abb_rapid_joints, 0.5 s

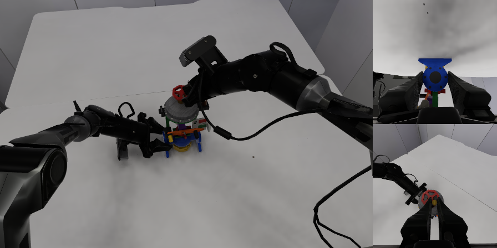R joints 29 109 -95 13 36 -21, 447 -10 253, 55 49 -68, 67 -74 0, 9. L joints -12 134 -91 -65 54 -64, 448 62 43, 9 -77 -63, 99 12 0, 52. Camera 14 44 688, 60 -6 -80, -10 -99 0
T_ROB_R: MoveAbsJ [29.4,108.5,-95.2,13.5,36.0,-20.6], vmax, fine, tool0;
T_ROB_R: g_MoveTo 9.2;
T_ROB_L: MoveAbsJ [-12.3,133.7,-90.8,-65.2,54.4,-63.9], vmax, fine, tool0;
T_ROB_L: g_MoveTo 51.8;

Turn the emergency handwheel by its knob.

T_ROB_R: MoveAbsJ [31.7,107.5,-93.6,10.3,35.0,-16.9], vmax, fine, tool0;
T_ROB_R: g_MoveTo 0.0;
T_ROB_L: g_MoveTo 10.8;
